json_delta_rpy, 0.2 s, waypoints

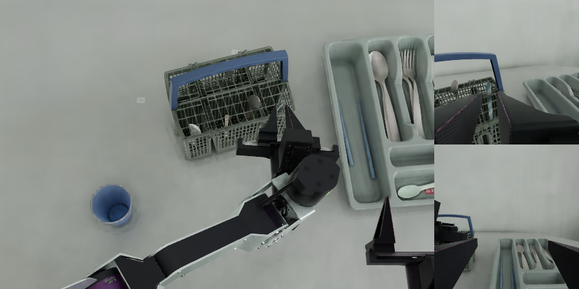R 236 -303 218, 100 -4 1, -4 -100 0, 89. L 416 -116 181, 97 -5 -22, -7 -99 -9, 15. Camera 40 7 969, 38 -1 -93, -4 -100 0

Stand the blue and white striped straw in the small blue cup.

{"left": {"position": {"x": 5.8, "y": -0.9, "z": -0.9}, "rotation": {"roll": -0.2, "pitch": -0.3, "yaw": -0.2}}}
